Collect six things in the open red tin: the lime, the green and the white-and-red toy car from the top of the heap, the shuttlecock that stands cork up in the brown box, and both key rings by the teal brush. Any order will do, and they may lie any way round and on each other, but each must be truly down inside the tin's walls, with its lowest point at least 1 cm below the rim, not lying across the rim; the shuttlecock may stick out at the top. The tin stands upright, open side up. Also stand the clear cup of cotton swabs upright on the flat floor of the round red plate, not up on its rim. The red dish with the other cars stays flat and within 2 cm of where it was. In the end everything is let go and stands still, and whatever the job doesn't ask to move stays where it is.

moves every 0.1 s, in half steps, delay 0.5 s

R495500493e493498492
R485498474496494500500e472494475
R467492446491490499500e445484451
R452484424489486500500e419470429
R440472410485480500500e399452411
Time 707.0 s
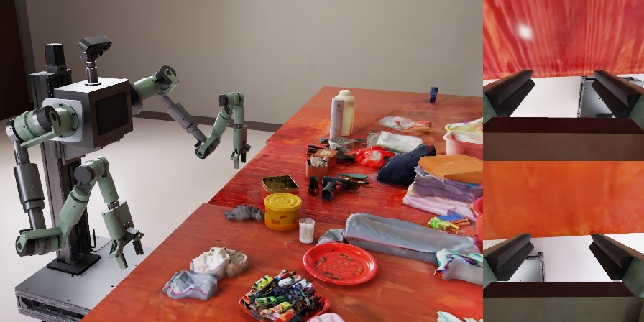C520 R411713594525596490461500408076e346695600 L497710804501600499461499408077e463687837 E500534

R430460407481476501500e386434406
R426446413480470504500e381412403
R430430427479466506500e386388404
R440422449480462508500e398370414
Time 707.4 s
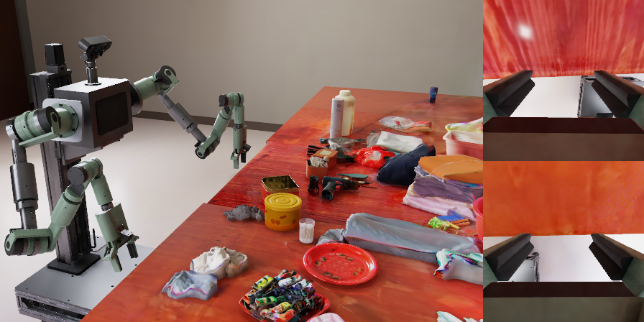C520 R407712586526595486465497407076e338691592 L497710805501600499461499408077e463687837 E500534

R447420470483458511500e411356424
R459422495486456512500e434354438
R469428515488456513500e454356450
R479442528493462514500e475368460
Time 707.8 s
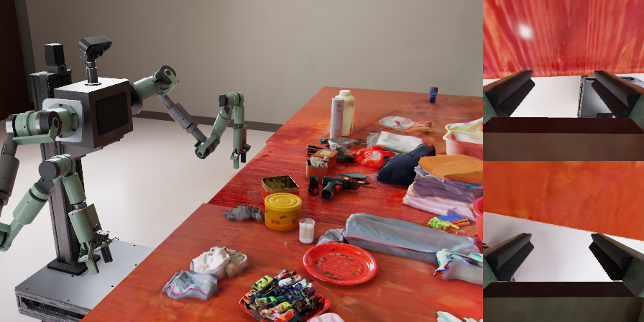C520 R391699565529593478487481403076e313672571 L497710805501600499461499408077e463687837 E500534

R484456530494468513500e491390471
R488470529496474512500e499418481
R493484520499484509500e504452490
R497496508500494504500e501484497
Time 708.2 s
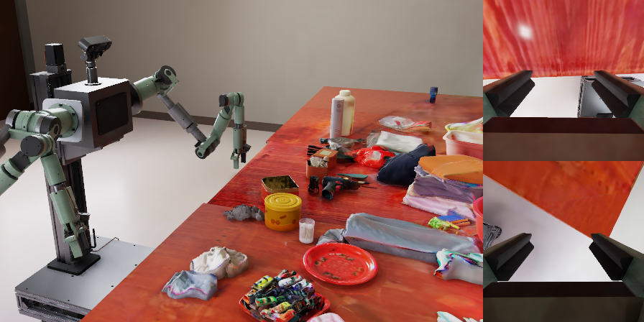C520 R382682562530593476519470406076e298644557 L497710804501600499461499408077e463687837 E500534

R497502503
R499502503
hold
hold
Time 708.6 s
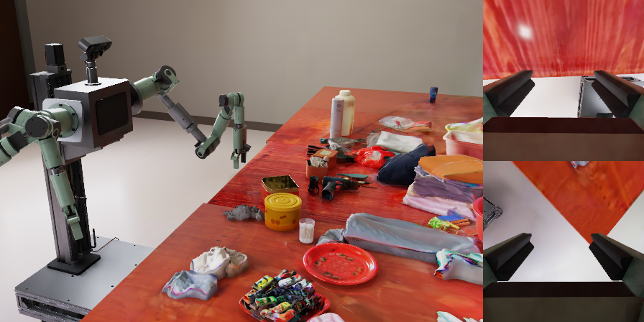C520 R380675567527594479537470412076e295626552 L497710804501600499461499408077e463687837 E500534

R500502504
hold
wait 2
Re499510503 L503498497500504500500e503498501
Re499510503 L510490492499512498500e512490504
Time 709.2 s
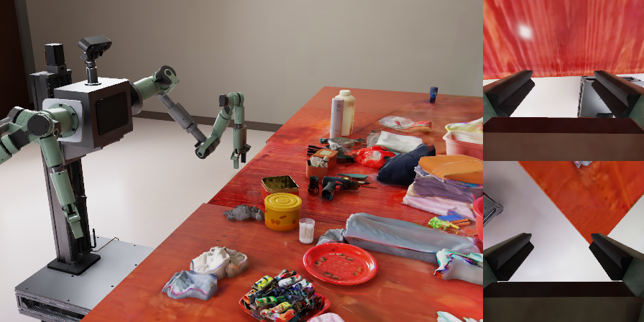C520 R379675568525594479539470413076e296624552 L497710804501600499461499408077e463687837 E500534

L520478485500526494500e524480505
L530468479501538491500e535468507
L535460475501546491500e545456510
L538452472503554492500e553446513
L540446471505560491500e558434515
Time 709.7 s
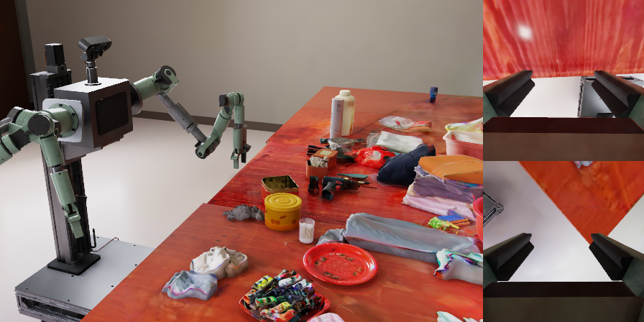C520 R380675568526594479539470413076e296624552 L498709803501600498458499409077e465685837 E500534

L537444474505564491500e556430521
L532442478508566493500e555422523
L528440484509568494500e554414526
L521442489509566496500e546414529
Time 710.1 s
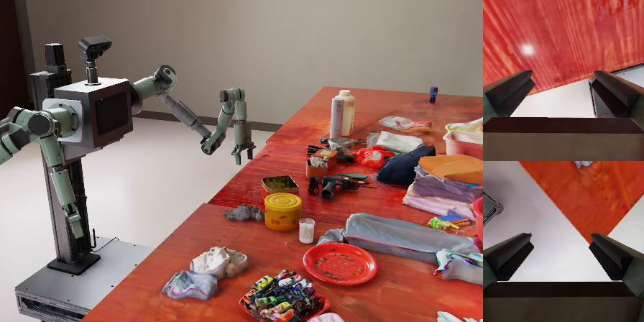C520 R380675568526594479539470413076e296624552 L504703799506600498433502426077e471678839 E500534

L518446497508562499500e541412531
L512448504510560503500e532412532
L508450510509556505500e527412534
L505454511507550506500e519418536
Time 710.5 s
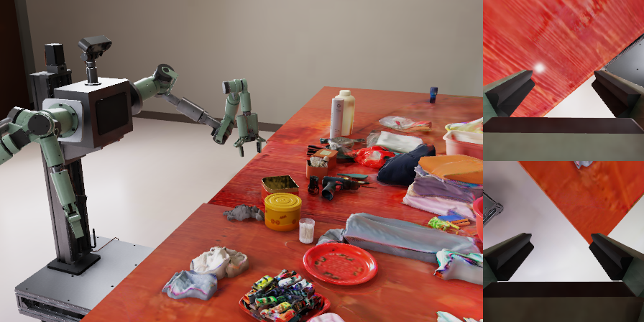C520 R380675568526594479539470413076e296624552 L511691793510599498406509468077e483663843 E500534

L502460514505544507500e512424536
L500464515502540506500e507434534
L495468515500534506500e502444532
L495472515499526507500e501452528
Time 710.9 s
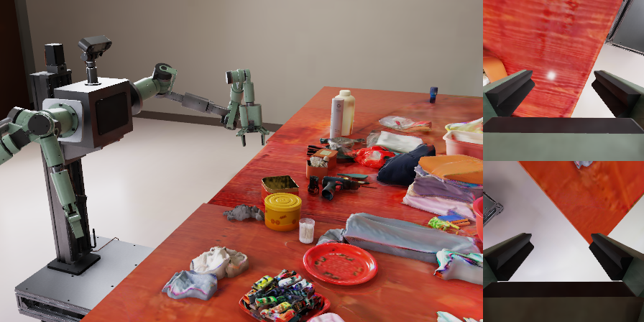C520 R380675568526594479539470413076e296624552 L514678793509600501403508523077e492642851 E500534

L496478512499520507500e498462522
L497484508500514504500e500472515
L500490504499508503500e499484509
Le500494504
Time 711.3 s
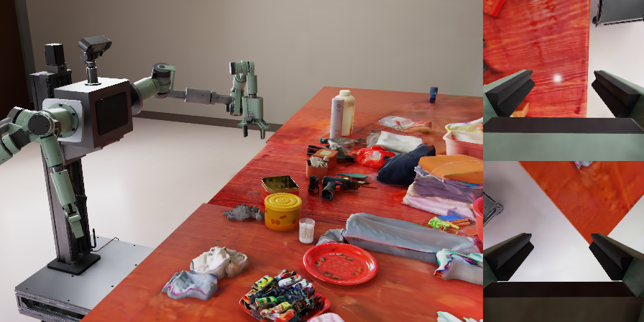C520 R380675568526594479539470413076e296624552 L514671796504600501413503549077e494629857 E500534

hold
hold
hold
hold
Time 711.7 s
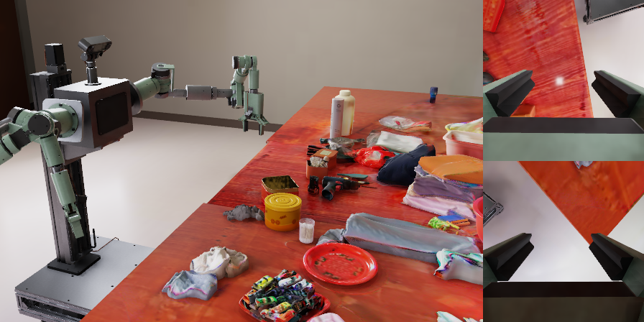C520 R380675568526594479539470413076e296624552 L513667798500600500421500562077e494621861 E500534

Re497510503 B505502501
Re497510503 B510503501
B514504500
B518505500
B519506500
B519506500
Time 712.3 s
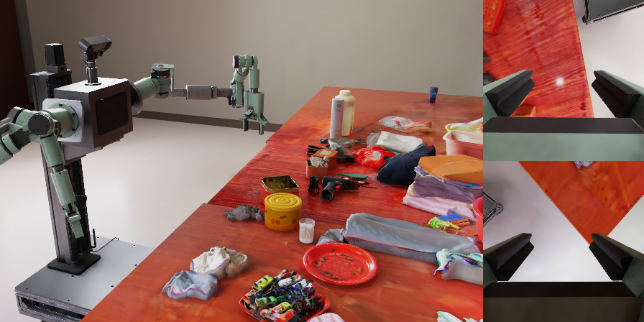C520 R380675568526594479539470413076e297624552 L513667798500600500421500562077e494620862 E500534

B519506500
B519506500
B519506500
B519506500
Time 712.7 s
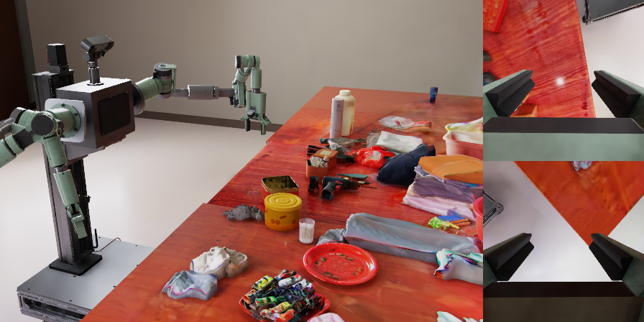C520 R383675567526594479539470413076e300625551 L516667798500600500421500562077e497620861 E500534

B519507500
B519507500
B519507500
B519506500
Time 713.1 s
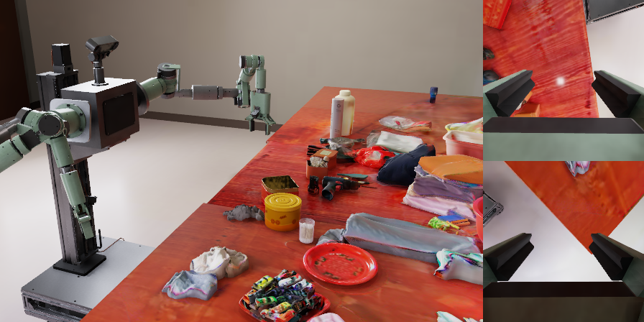C520 R388675567526594479539470413076e304625550 L521667797500600500421500562077e502620860 E500534

B519506500
B519506500
B519506500
B519506500
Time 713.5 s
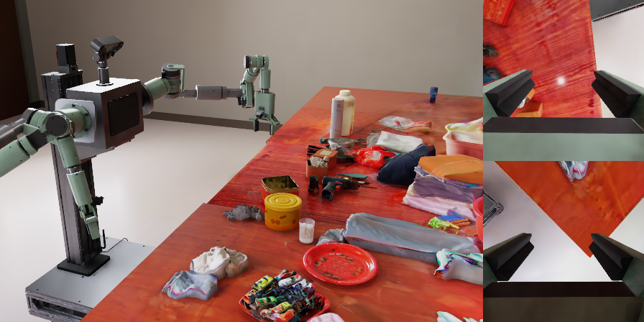C520 R393675566526594479539470413076e310625550 L526667796500600500421500562077e508620860 E500534

B519506500
B519506500
B519506500
B519506500
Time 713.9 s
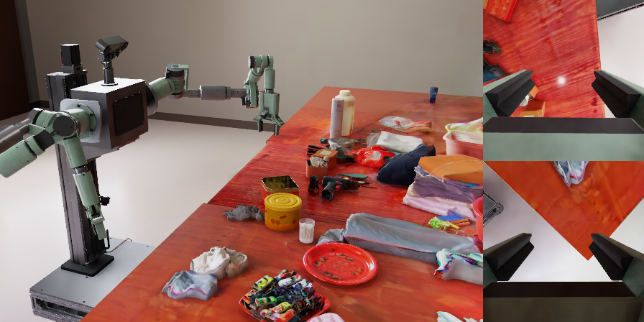C520 R398675566526594479539470413076e314625549 L531667796500600500421500562077e512620859 E500534

B519507500
B519507500
B520507500
B520506500
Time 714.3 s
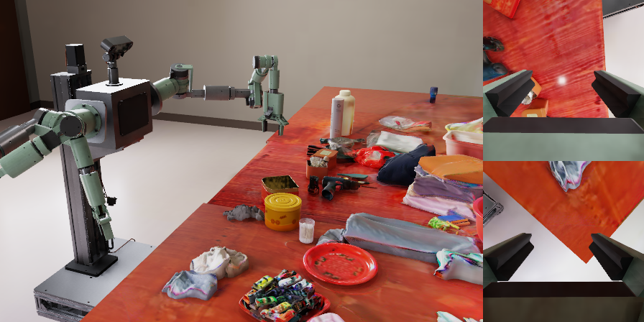C520 R402675565526594479539470413076e319625548 L536667795500600500421500562077e517620858 E500534

B520506500
B519506500
B519506500
B519506500
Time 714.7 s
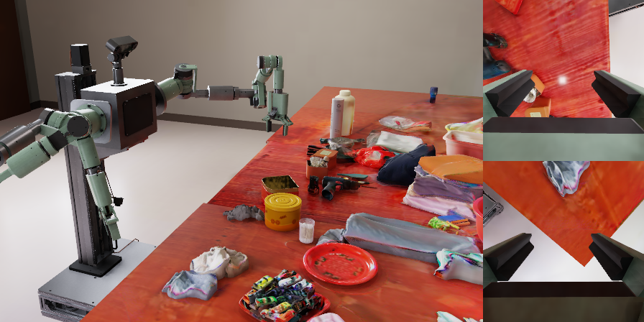C520 R408675564526594479539470413076e325625548 L541667795500600500421500562077e522620858 E500534

B519506500
B519506500
B519507500
B519507500
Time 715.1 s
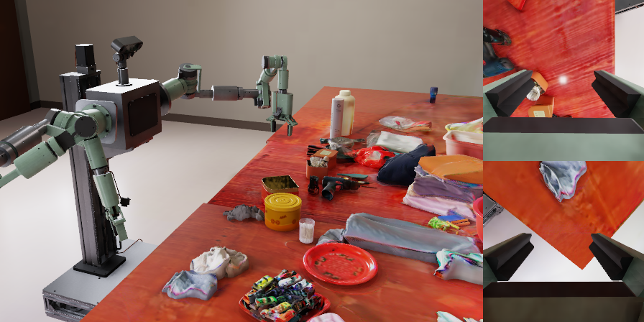C520 R413675564526594479539470413076e330625547 L546667794500600500421500562077e527620857 E500534

B519507500
B519506500
B519506500
B519506500
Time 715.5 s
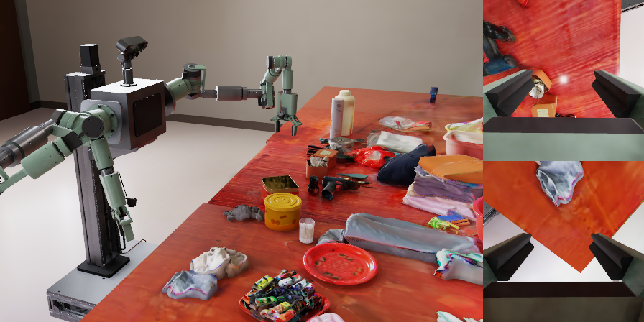C520 R418675563526594479539470413076e335625546 L551667793500600500421500562077e532620856 E500534

B519506500
B519506500
B519506500
B519506500
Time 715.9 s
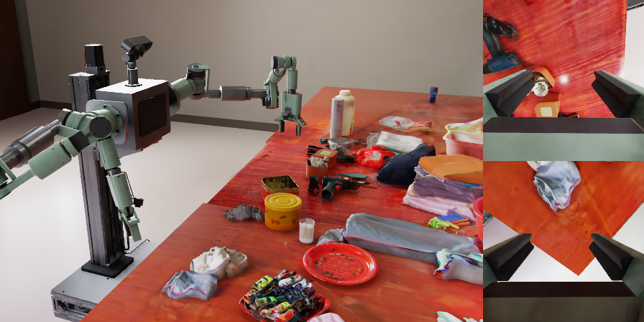C520 R423675562526594479539470413076e340625546 L556667793500600500421500562077e537620856 E500534

B519506500
B519506500
B519507500
B519507500
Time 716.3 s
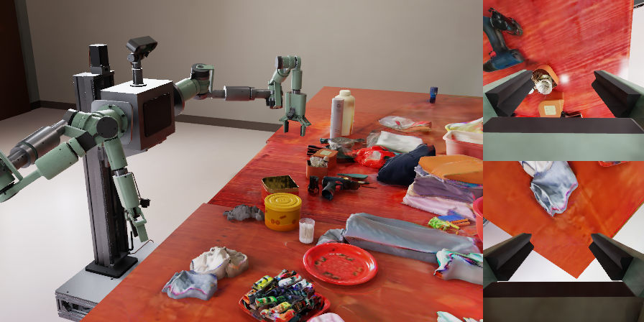C520 R428675562526594479539470413076e345625545 L561667792500600500421500562077e542620855 E500534

B520507500
B520506500
B520506500
B519506500
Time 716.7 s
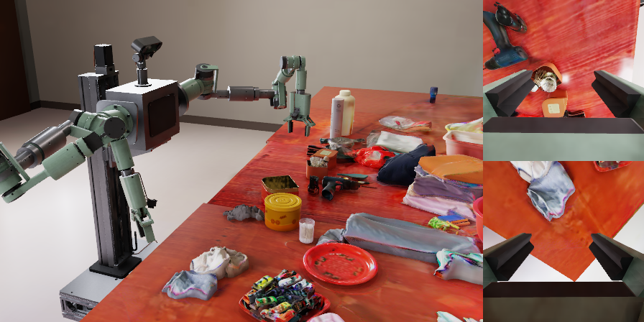C520 R433675561526594479539470413076e350625544 L566667791500600500421500562077e547620854 E500534

B519506500
B519506500
B519506500
B519506500
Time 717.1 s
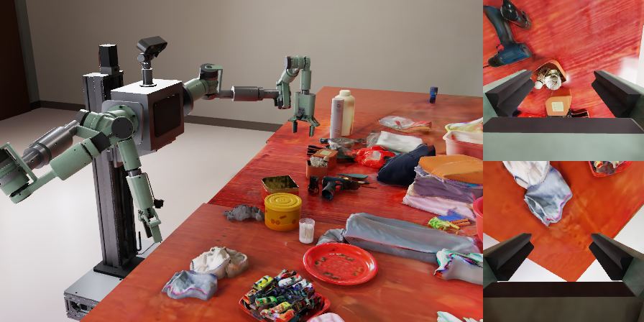C520 R437675560526594479539470413076e354625544 L570667791500600500421500562077e552620854 E500534

B519507500
B519507500
B519507500
B519506500
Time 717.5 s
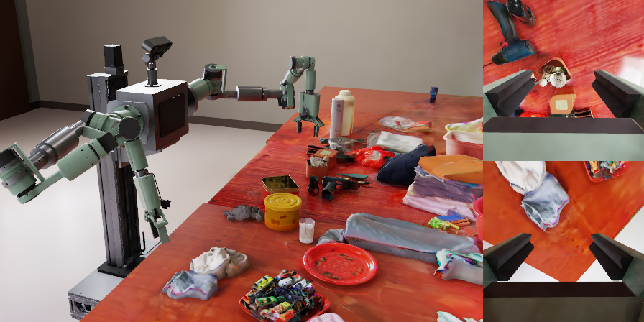C520 R442675560526594479539470413076e359625543 L575667790500600500421500562077e556620853 E500534

B519506500
B519506500
B519506500
B519506500
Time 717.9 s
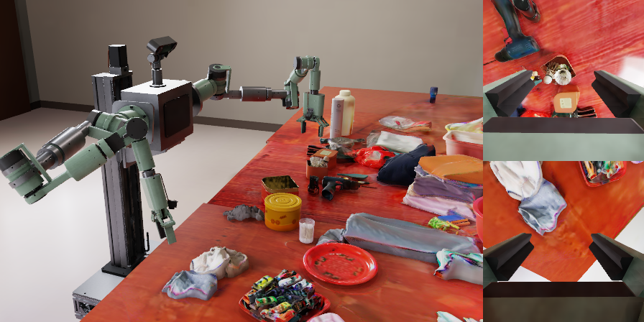C520 R448675559526594479539470413076e365625543 L581667789500600500421500562077e562620853 E500534

B519506500
B519506500
B519506500
B519506500
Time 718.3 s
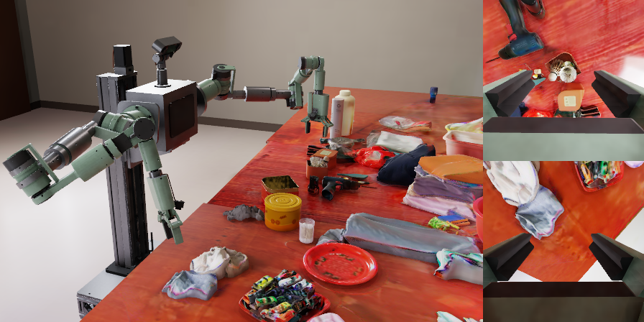C520 R453675558526594479539470413076e369625542 L586667789500600500421500562077e567620852 E500534

B519507500
B519507500
B519507500
B519506500
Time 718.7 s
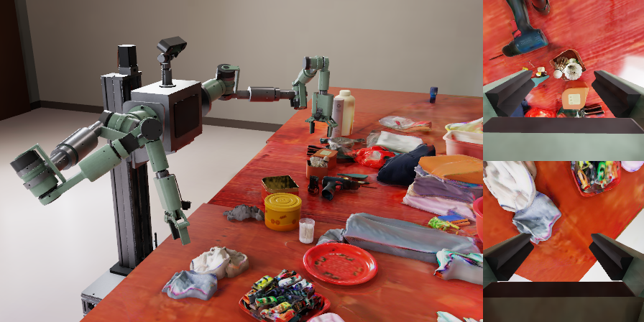C520 R457675558526594479539470413076e374625541 L590667788500600500421500562077e571620851 E500534

B519506500
B519506500
B519506500
B520506500
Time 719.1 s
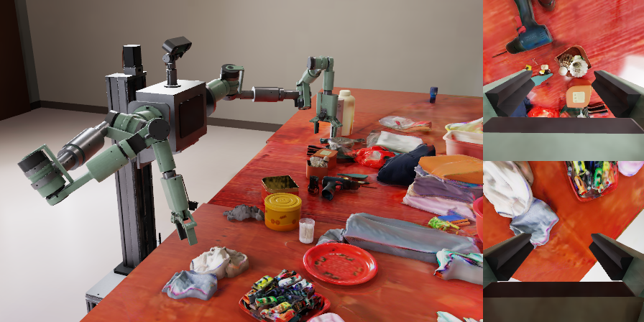C520 R462675557526594479539470413076e379625541 L596667787500600500421500562077e577620851 E500534

B520506500
B520506500
B519507500
B519507500
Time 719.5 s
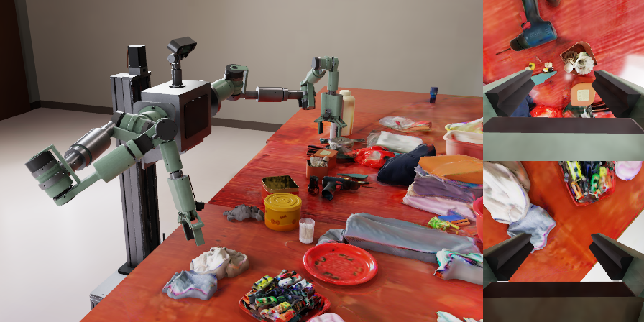C520 R467675557526594479539470413076e384625540 L600667787500600500421500562077e581620850 E500534

B519507500
B519506500
B519506500
B519506500
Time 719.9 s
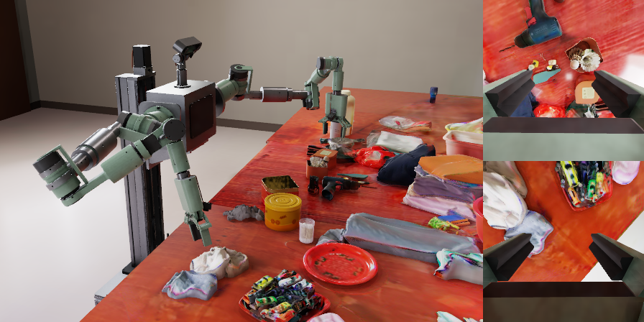C520 R472675556526594479539470413076e389625539 L606667786500600500421500562077e587620849 E500534

B519506500
B519506500
B519506500
B519506500
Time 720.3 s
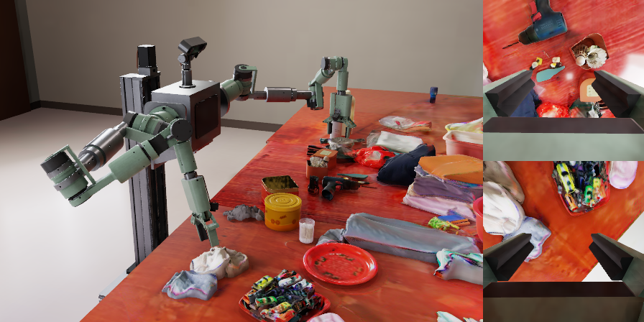C520 R477675555526594479539470413076e394625539 L611667785500600500421500562077e592620849 E500534

B519506500
B519506500
B519507500
B514505500
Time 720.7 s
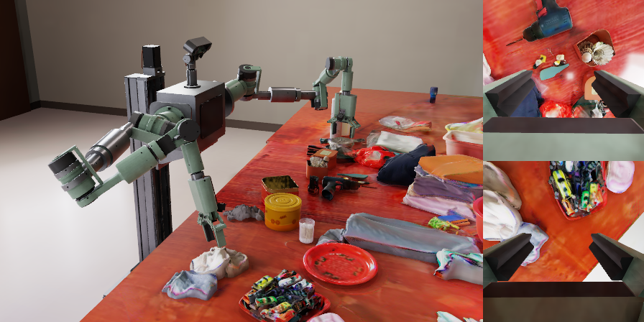C520 R482675554526594479539470413076e399625538 L615667785500600500421500562077e597620848 E500534

B510504500
B505503500
hold
hold
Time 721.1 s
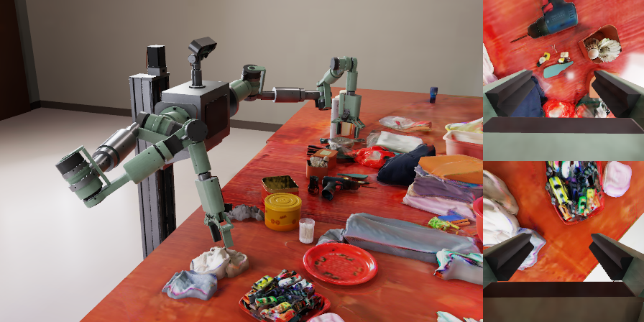C520 R487675554526594479539470413076e403625537 L620667784500600500421500562077e601620847 E500534

hold
R498498496e496506502
R495490487e494492500
R491482473498500505500e491470499
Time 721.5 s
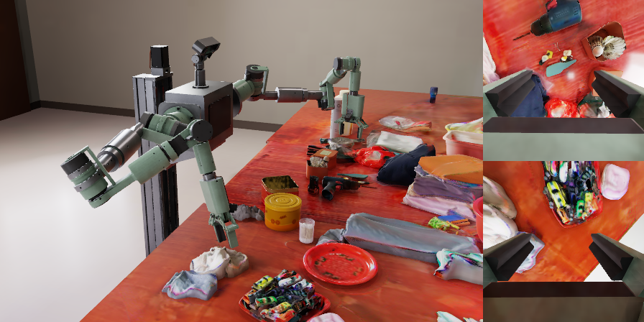C520 R489675554526594479539470413076e406625537 L623667784500600500421500562077e604620847 E500534

R489474463496500510500e496448495
R493462457496498510500e498432494
R499456455496496510500e503424497
R506452457494494513500e516416496
R518450460495492515500e533410495
R533454469497488514500e548414496
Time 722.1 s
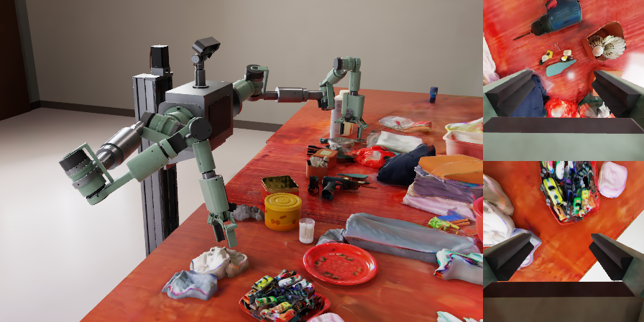C520 R488671549523595477540470414076e405619537 L623667784500600500421500562077e604620847 E500534

R548460480499486513500e561420497
R562470492502482514500e576430497
R569488504504480516500e590446498
R580498517507480512500e597462499
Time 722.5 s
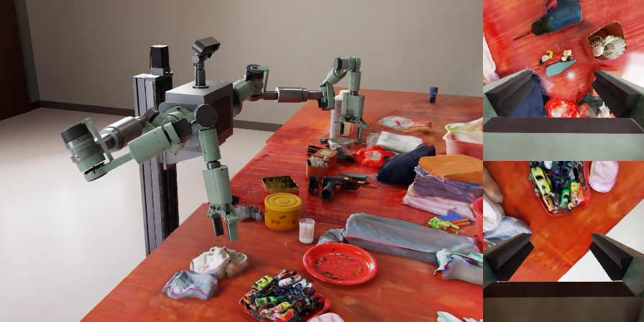C520 R489662540516596475546470416076e408605536 L623667784500600500421500562077e604620847 E500534

R585512528512478513500e600480500
R582528536515480511500e597498499
R574538543516482508500e587512501
R563544543516484508500e579520502
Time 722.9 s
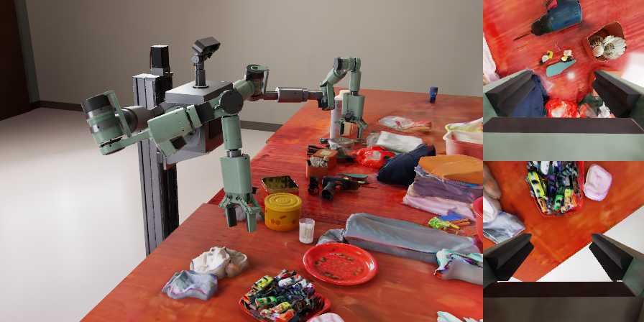C520 R501653537510597477559476423076e421589536 L623667784500600500421500562077e604620847 E500534

R553544541516486507500e568526503
R543540536513488505500e553526502
R531532528510492504500e540522503
R518518517507496501500e520514502
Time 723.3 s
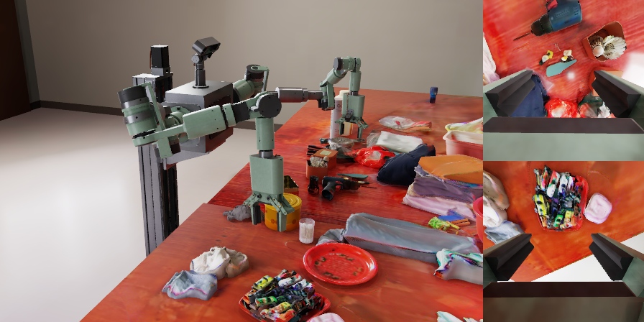C520 R520657544504599488573489433076e443586536 L623667784500600500421500562077e604620847 E500534

R505508507e507506501
hold
hold
hold
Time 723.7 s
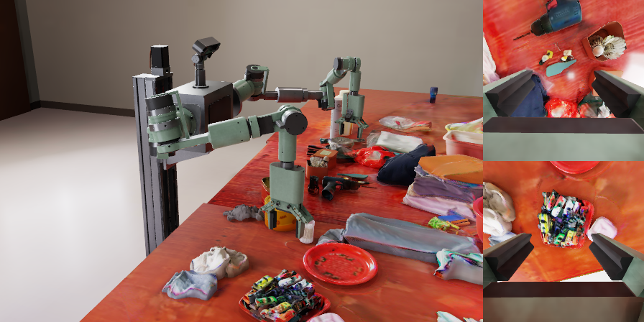C520 R529665551501600498579498439076e454589536 L623667784500600500421500562077e604620847 E500534

hold
R500502500500500500460 L500500500500500500468
R500500500500500500460 L500500500500500500468
R500500500500500500468 L500500500500500500475
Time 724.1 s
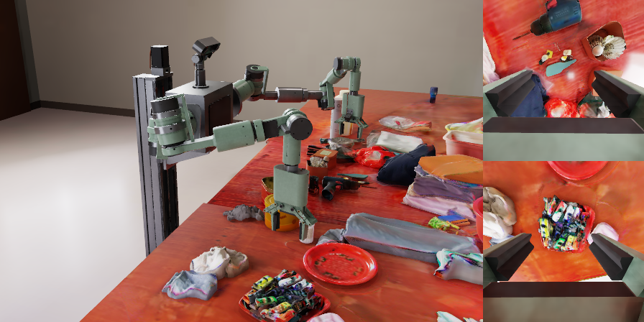C520 R531666553500600500580500440076e456591536 L623667784500600500421500562077e604620847 E500534

R500500500500500500487 L500502500500500500495
R500500500500500500505 L500500500500500500506
R500500500500500500505
hold
hold
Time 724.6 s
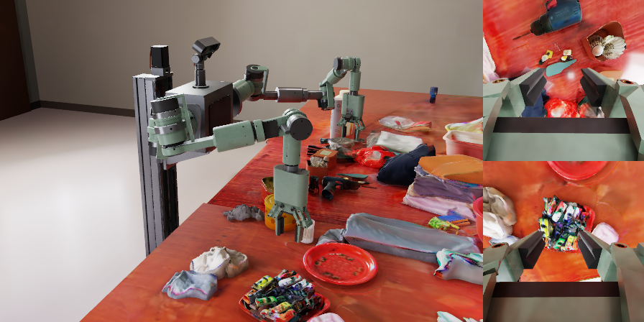C520 R531666553500600500580500440041e456591536 L623667784500600500421500562044e604620847 E500534

hold
hold
hold
hold
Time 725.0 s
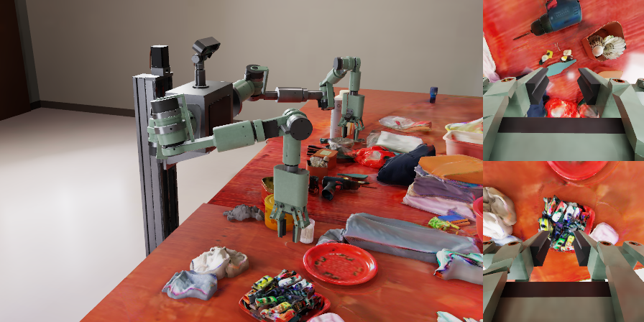C520 R531666553500600500580500440034e455592536 L623667784500600500421500562043e604620847 E500534

hold
R493520499e495504498
R472568500496502502500e473512492
R445612507e452518487
R423628518e436516487
R419612528502500499500e438510491
R441570524e457504496
R472528511e484500498
R494506502
hold
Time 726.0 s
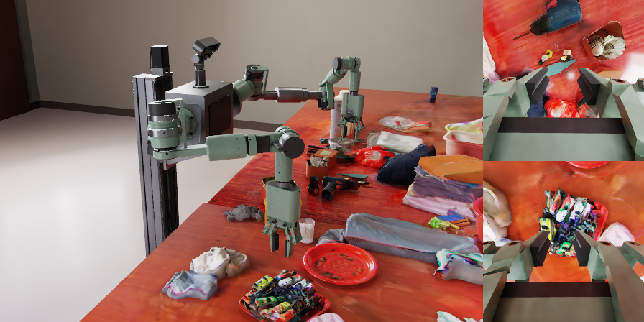C520 R524683555501600499580499439034e451593535 L623667784500600500421500562043e604620848 E500534

hold
hold
R503524497e506508500
R506568493e516522498
